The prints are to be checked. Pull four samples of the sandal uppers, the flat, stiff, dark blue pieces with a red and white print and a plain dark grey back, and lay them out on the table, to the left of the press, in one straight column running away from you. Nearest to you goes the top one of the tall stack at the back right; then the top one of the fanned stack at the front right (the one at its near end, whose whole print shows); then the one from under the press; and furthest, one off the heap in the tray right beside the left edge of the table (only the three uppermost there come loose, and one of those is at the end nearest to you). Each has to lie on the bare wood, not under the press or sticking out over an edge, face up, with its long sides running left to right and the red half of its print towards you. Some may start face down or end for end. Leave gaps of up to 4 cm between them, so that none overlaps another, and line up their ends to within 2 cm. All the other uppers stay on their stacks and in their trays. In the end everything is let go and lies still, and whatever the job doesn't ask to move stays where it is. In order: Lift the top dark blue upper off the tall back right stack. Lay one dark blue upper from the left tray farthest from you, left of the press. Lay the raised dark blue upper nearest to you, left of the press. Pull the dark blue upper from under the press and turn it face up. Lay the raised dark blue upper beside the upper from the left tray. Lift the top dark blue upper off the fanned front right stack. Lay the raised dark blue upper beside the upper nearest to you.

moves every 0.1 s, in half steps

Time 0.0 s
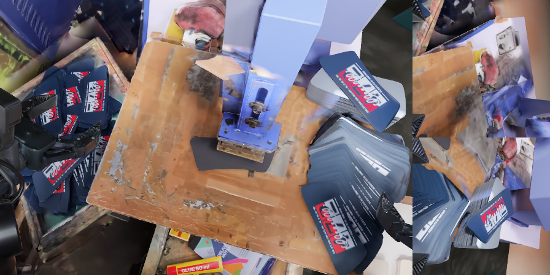C571 R595663282492560580600504508103e563649167 L440658322540557572586503449103e421652202

R507510541495492497500 L476536493493504504500
R513520581491484494500 L454570487487508507500
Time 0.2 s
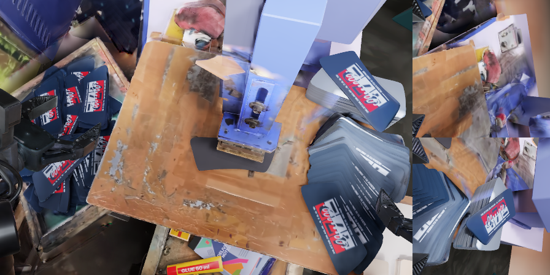C571 R595665287489562578599503511103e568650171 L438662321542559569585503447103e420651202

R518522621485468489500 L428604478476510513500
R519526639481458486500 L419618474468512515500e414466500
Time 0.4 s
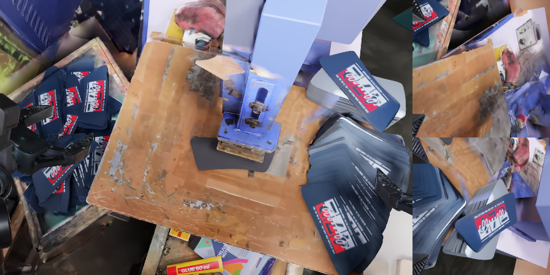C571 R597668299482567572597501524103e582648182 L431673319542566562582501443103e414649201

R527524646478456482500 L413622476465516518500e403460516
R527524646478456482500 L409622474464518522500
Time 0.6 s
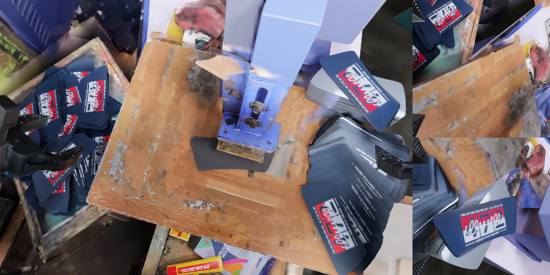C571 R599672313475574562592498539103e596641197 L422686316541576550579499438103e405645203

R525518628485468485500 L413622476464518522500
R526514611489478488500 L417622475463518520500
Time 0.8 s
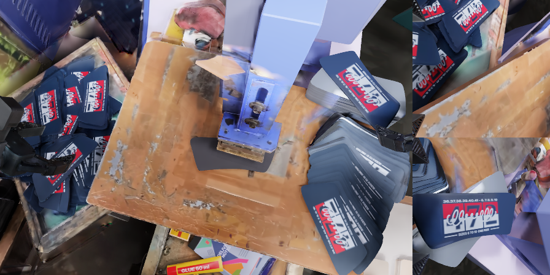C571 R601674325472578555587496549103e602635210 L414699313538585537575496433103e397641207

R511506563495488495500 L417618477467516519500
R507496523 L416614479469516519500
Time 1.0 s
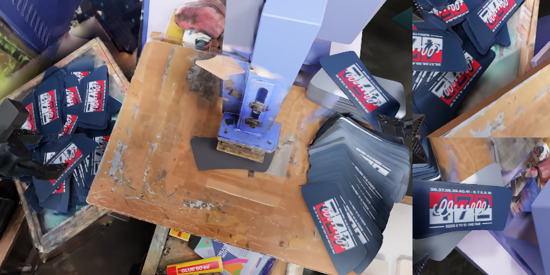C571 R602674331471579554586496552103e603632217 L406711310535591525571492430103e392638213

L427600483476512513500
L436586487484508510500
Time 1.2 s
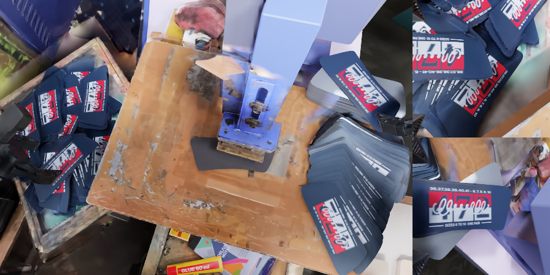C571 R602674331471579554586496552103e603632217 L399721308532593516568490428103e390637218

L464546495493504504500
L486512501
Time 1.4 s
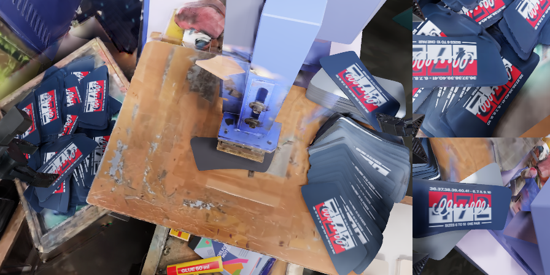C571 R602674331471579554585496552103e603632217 L396725308531594514568489427103e390637220

L499498506
hold
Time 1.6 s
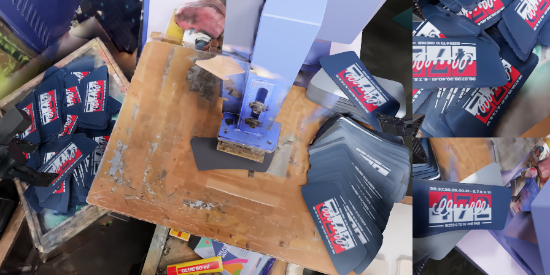C571 R602674331471579554585496552103e603632217 L396725308531594514568489427103e390637220

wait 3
R492518512 L501524506
R485536526 L502548512
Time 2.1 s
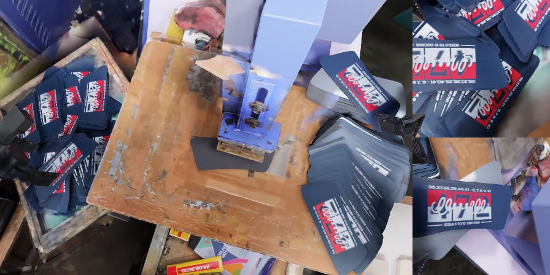C571 R602677332472579554585496552103e602632218 L396728309531594514567489427103e390637222

R480544529 L509558512
R482542528 L515556513
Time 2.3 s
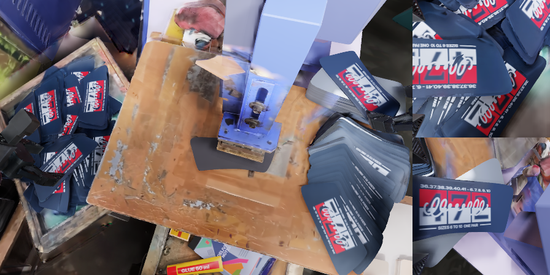C571 R600681335471580554585496552103e599633220 L396734310530594514567489427103e392639224

R487532523 L514542509498500498495
R490524519 L514530507498500498495
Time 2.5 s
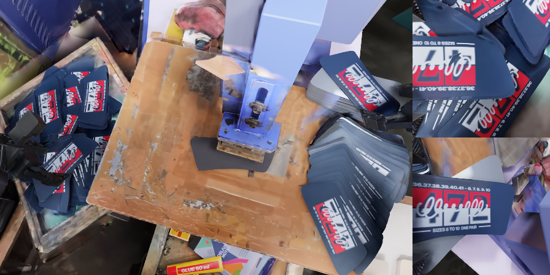C571 R599684337471580553585496552103e598634222 L397738311531594513567488427102e394640227

R494514511500502498493 L508516507500500500488
R495508505500502500493 L507510503502500500490
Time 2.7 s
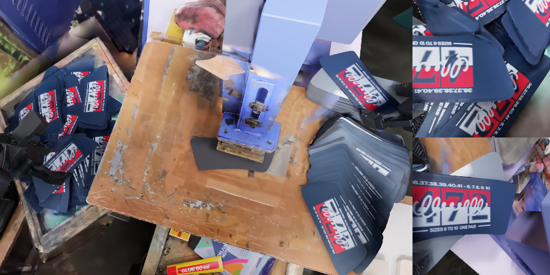C571 R598685338472580553586495551101e597634223 L398739311531594513567488427095e395641228

R497502503500500500484 L502504502500500500482
R498500500500500500487 L502502500500498498487
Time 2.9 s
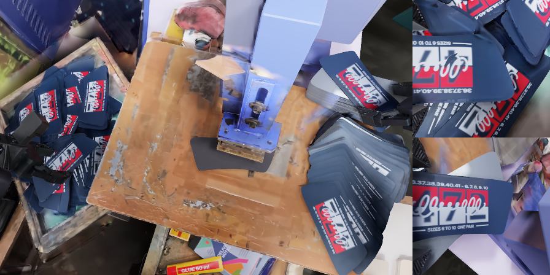C571 R598685339472579554586495552094e597634223 L398739311531594513567488427086e395641228

R498504498500500500490 L502500500500500498491
R497508497498500500495
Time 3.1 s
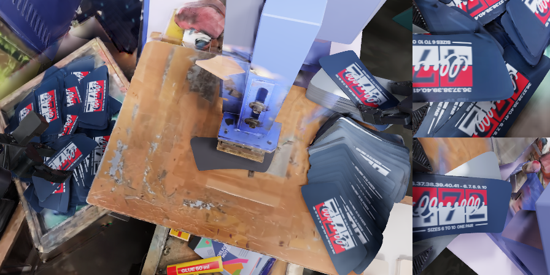C571 R598684339472579554585494552089e597634223 L398739311531594513567488427083e395641228

R499506494 L502498500
R499502494 L500494500
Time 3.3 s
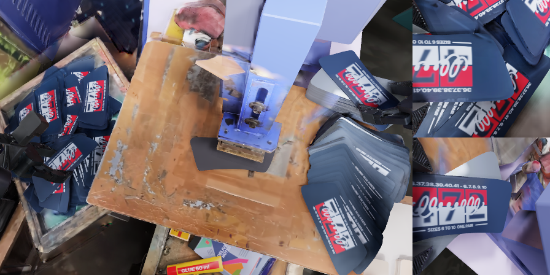C571 R598684339472579554585495552089e597634223 L399739311532594513567488427083e395641228

R497488495 L498480500500500500507
R497474497500500500507 L494468499
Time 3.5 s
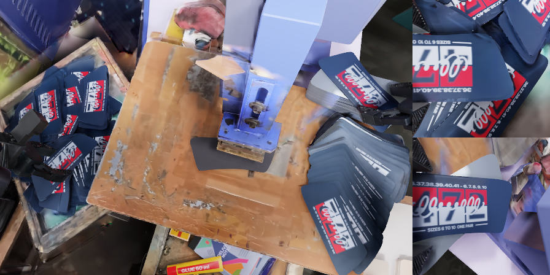C571 R598684338472580553586496552089e597633223 L399737312532594513567488427083e394640227

R500454502 L491454498
R503438503 L491446496
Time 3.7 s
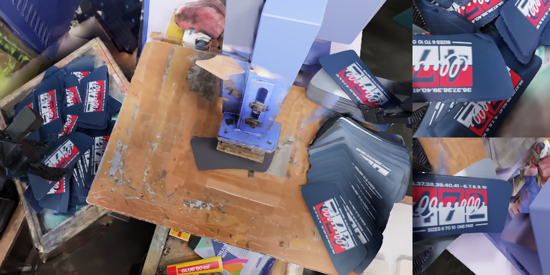C571 R597679338471580553585496552089e598633223 L398732311532594513567487427083e393639226

R503456505 L491466498
R501480506 L493490497
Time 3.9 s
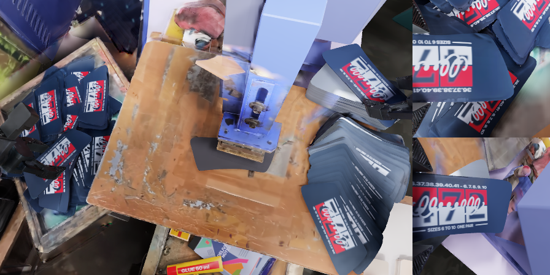C571 R597676338472580554585495552089e599632224 L397729312532594514567488427083e392638225

R500496502 L497500497
R500496502
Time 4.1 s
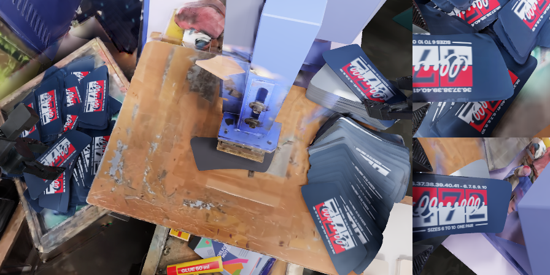C571 R597676338472580554585495552089e599632224 L397729311532594513567488427083e391638225

R500496502
R500496502
R500496502
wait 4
R497498466500486492500 L521472514501504496500
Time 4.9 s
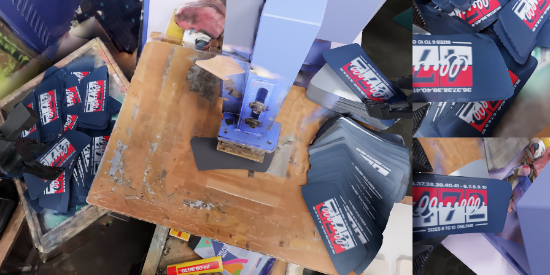C571 R597675338472580554584494553089e600632222 L398728311532594513567487427083e391638225

R493496430503472485500 L541444530502510491500
R485512393508470482500 L567428557505518495500
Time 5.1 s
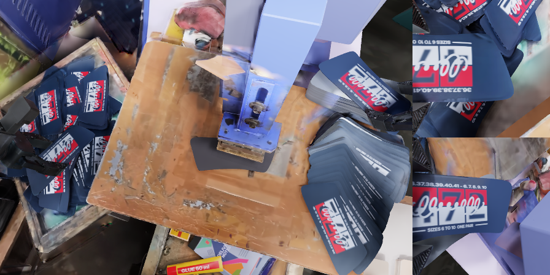C571 R596673330471580553578487562089e603632214 L403723314535593511563485424083e391637227

R477524372515474485500 L586426570504522501500
R467534362516478486500 L603430578505528505500
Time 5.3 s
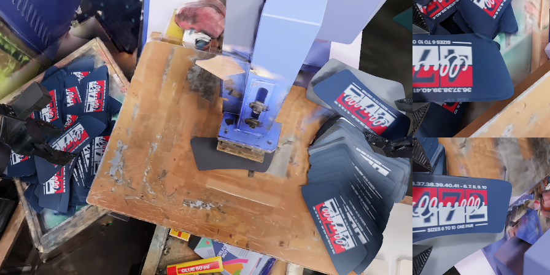C571 R593675318471578556571478567089e605633199 L412716320535593509557486419083e391636233

R464536358516480488500 L607434582507530505500
R454536361519480492500 L613440580508532507500
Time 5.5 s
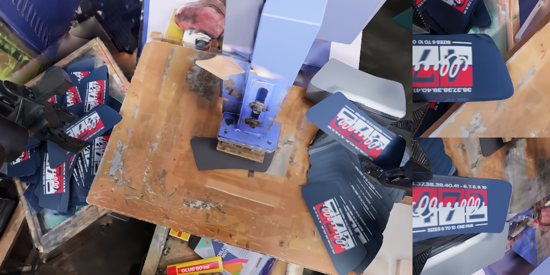C571 R589676306470574560564469570089e603634182 L422711327534594506548488413083e393636241

R450536361519482494500 L615446580506532509500
R439536366518482496500 L621454581506534509500
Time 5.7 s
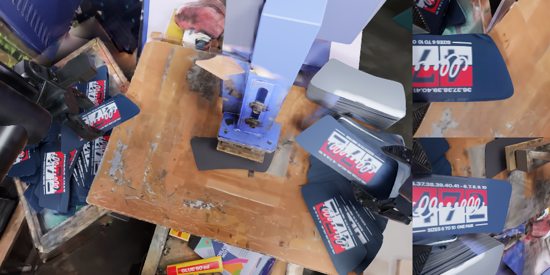C571 R583679294467569564558461572089e598632166 L433707333531595503539490408083e397635251

R430534372518482496500 L624460582508534509500
R413534388518482498500 L629470579508536509500
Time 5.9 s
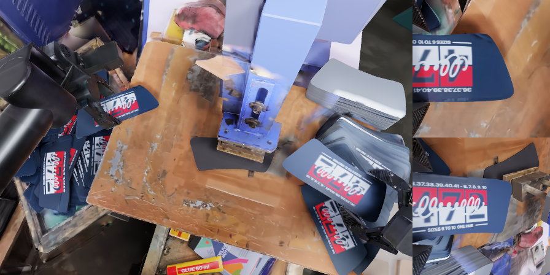C571 R575681283464564568552454572089e592628154 L444705340528596501527493404083e404634260

R399534401519482502500 L631478577508538509500
R382532437515480505500 L632492574508542510500
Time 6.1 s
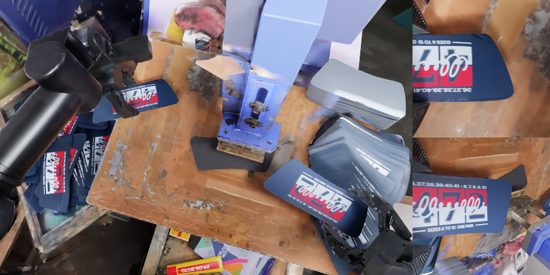C571 R565683275459559570547448571089e587626147 L457704347524597499514496401083e413632269

R372536464510480508500 L630504573509544512500
R366526504504482511500 L613518560509542512500
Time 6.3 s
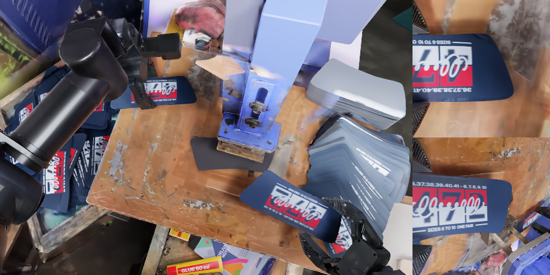C571 R552687273453556568544447573089e585627147 L468707353519598498498498400083e424630276

R369524528498484511500 L594524549509540512500
R372518552492486512500 L560526530508534509500
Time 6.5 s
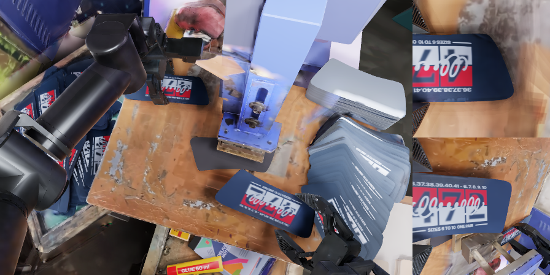C571 R539690276448556564541451576089e583633152 L476710357515599498484501401083e433627281

R374518562486488513500 L537520519506526507500
R374516562478488511500 L513510512503514503514
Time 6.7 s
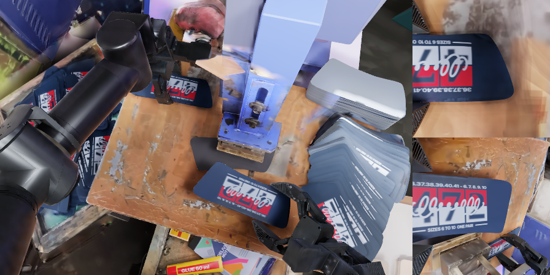C571 R527693281443559558540458582089e580641160 L478712358513599499477502403085e437625282

R373518556470488511500 L509498506502504500510
R386514530466492511500 L505496503502500500506
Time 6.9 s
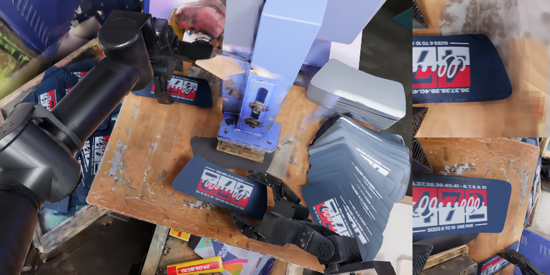C571 R516696285439563548539471587089e575648170 L479712358513599499476502403093e438625283

R401514505463494510500 L503496503
R442508496478496505500 L500500502
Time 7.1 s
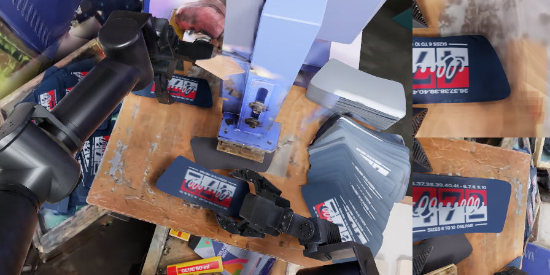C571 R509698285437567540538481591089e571651176 L479712358513599499476502403093e438625283

R476498503
hold
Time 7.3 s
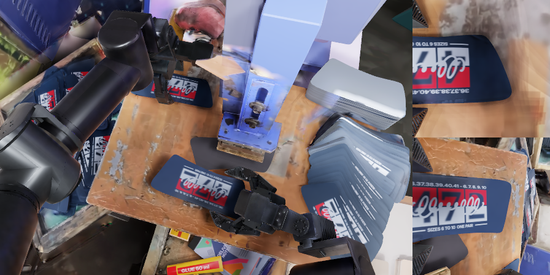C571 R506697285437567539537483591089e569652178 L479712358513599499476502403093e438625283

hold
hold
L503474483495506487500
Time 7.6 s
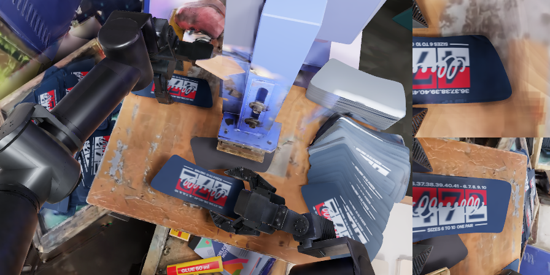C571 R506697285437567538537483591089e569652178 L480711358515599498475502403093e436625282

L501450465491510475500
L483442428490510473507
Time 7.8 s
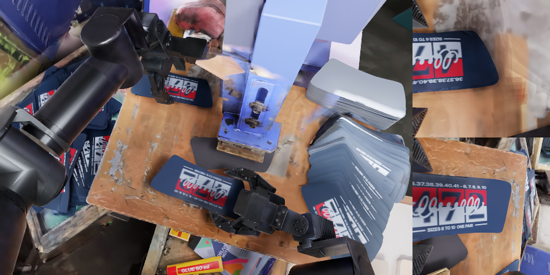C571 R506697285437567538537483591089e569652178 L481704353524597494471502404093e429627280

L477442390488512474507
L474450369489512478509
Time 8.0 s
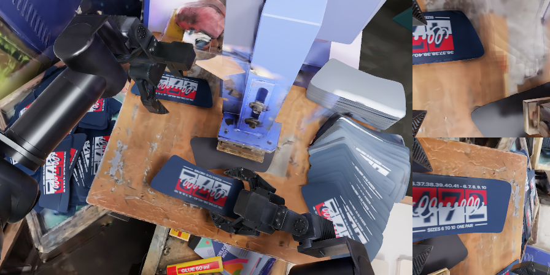C571 R506697285437567538537483591089e569652178 L480697342533594489467501406098e417630273

L472454367492510483506
L485460362497508486500
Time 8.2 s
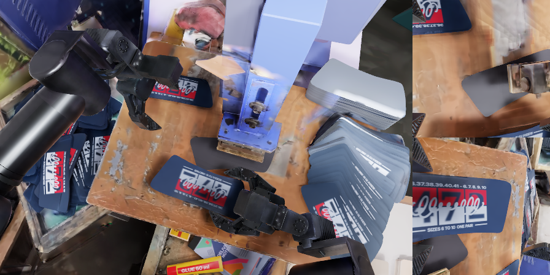C571 R506697285437567538537483591089e569652178 L478691329539591487464502407102e407632265

L493464360501508485500
L508478355505506485500e410492405
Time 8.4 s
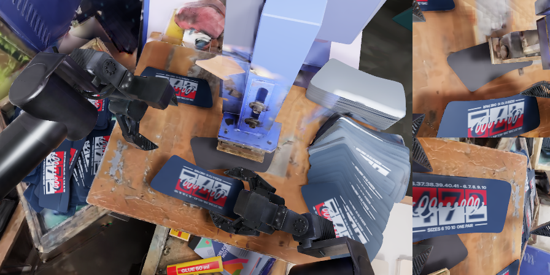C571 R506697285437567538537483591089e569652178 L479687316545589488462507408103e398633256

L514488354509500486500e417486399
L512496363510498488500
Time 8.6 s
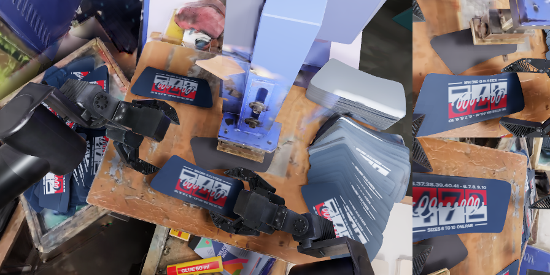C571 R506697285437567538537483591089e569652178 L482685304550587493463514408103e390631246

L508500376508498488500
L500506422501498494500
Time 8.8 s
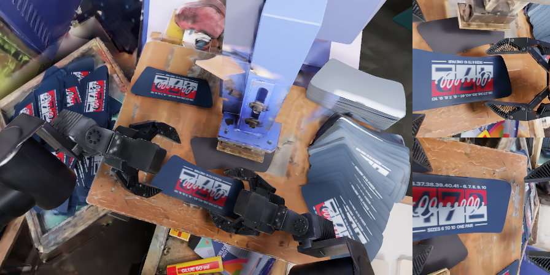C571 R506697285437567538537483591089e569652178 L483684294553585496465518408103e386630238

L494508464
L495504495
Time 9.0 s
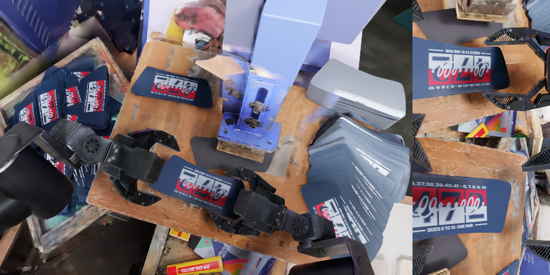C571 R506697285437567538537483591089e569652178 L482685291554584496465518408103e385629236

hold
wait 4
L510520498
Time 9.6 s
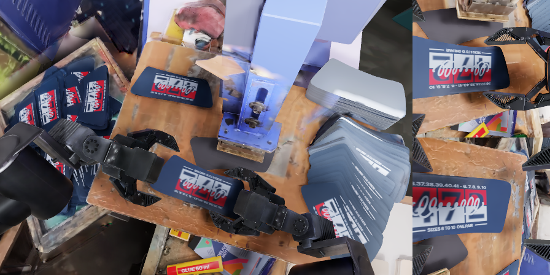C571 R506697285437567538537483591089e569652178 L482686291553585496465517408103e385630236

L522540499500500498500
L532548497
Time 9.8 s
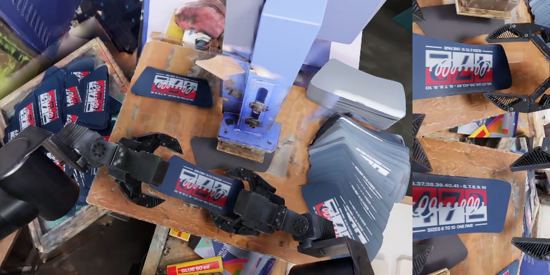C571 R506697285437567538537483591089e569652178 L484690291554584496465517408103e387632236

L533546499499500496500
L528534498
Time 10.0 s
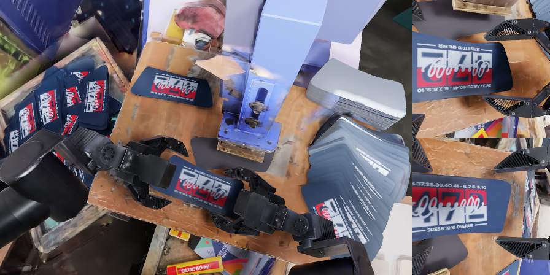C571 R506697285437567538537483591089e569652178 L487695291554584495465517408103e389634236

L520526500
L513514501500502500490
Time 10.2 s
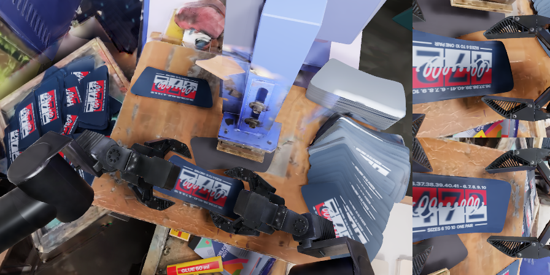C571 R506697285437567538537483591089e569652178 L489697290555584495465517408102e390635236

L508506500500500500490
L505500503502500500477
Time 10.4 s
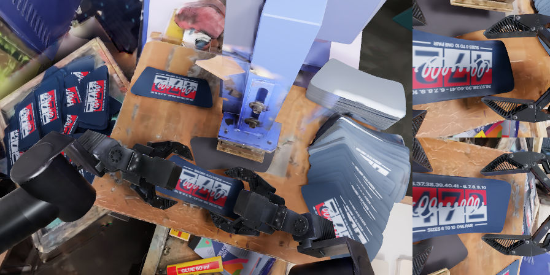C571 R506698285437567538537483591089e569652178 L489698291554584495465517408094e391636236

L504498501502500498481
L503498497500502498487
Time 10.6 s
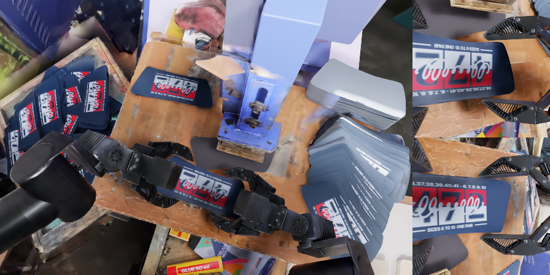C571 R506698285437567538537483591089e569652178 L489698291555584496466518408091e391636236

L503500497500502500487
L503500497500500500487
